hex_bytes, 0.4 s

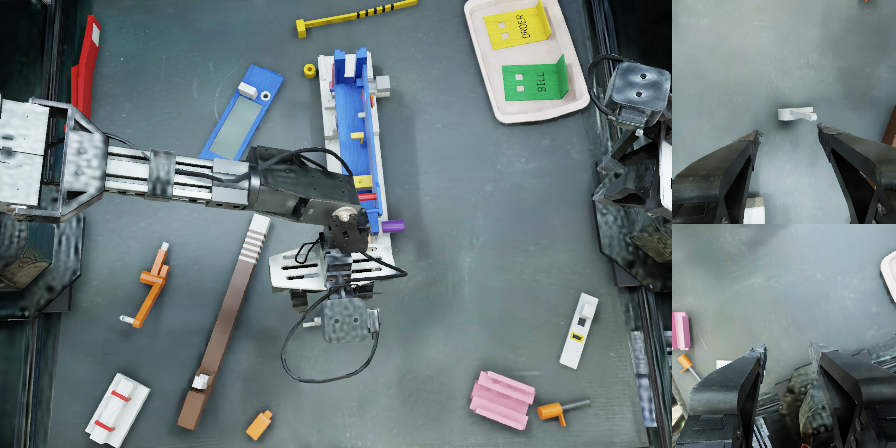R 295 653 210, -43 90 -2, 33 18 93, 30. L -21 824 94, -9 89 -44, -98 -16 -12, 42. Camera 874, -1 97 24, 100 1 0

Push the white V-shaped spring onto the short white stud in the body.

8008008008008008008057FC7FD8898008008004E6
